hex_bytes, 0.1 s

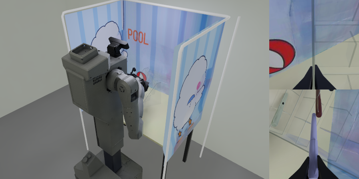R 111 1101 1613, 35 77 53, 47 -63 61, 11. L 45 1160 1919, 89 34 31, 34 -1 -94, 4. Camera 1319, 0 56 83, 100 0 0

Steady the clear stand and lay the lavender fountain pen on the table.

7FD7E97B780680A801F66800800800800800800FFF
